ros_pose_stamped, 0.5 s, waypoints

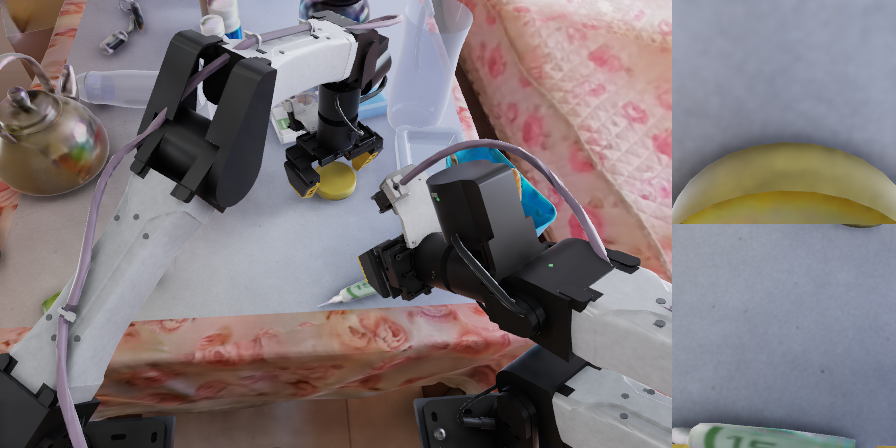R 208 -121 119, 61 34 -71, 48 -88 0, 50. L 408 -69 22, -2 1 -100, 54 -84 -2, 93. Camera -91 -1 608, 57 -9 -82, -8 -100 6
right_pose: {position: {x: 0.2075, y: -0.1213, z: 0.1192}, orientation: {x: -0.896, y: -0.230, z: -0.367, w: 0.095}}
right_gripper: {position: 0.0500}
left_pose: {position: {x: 0.4079, y: -0.0695, z: 0.0219}, orientation: {x: -0.960, y: -0.281, z: 0.008, w: 0.008}}
left_gripper: {position: 0.0927}

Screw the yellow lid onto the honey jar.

right_pose: {position: {x: 0.2077, y: -0.1213, z: 0.1194}, orientation: {x: -0.897, y: -0.230, z: -0.367, w: 0.094}}
right_gripper: {position: 0.0504}
left_pose: {position: {x: 0.4090, y: -0.0693, z: 0.0197}, orientation: {x: -0.960, y: -0.282, z: 0.003, w: 0.002}}
left_gripper: {position: 0.0940}
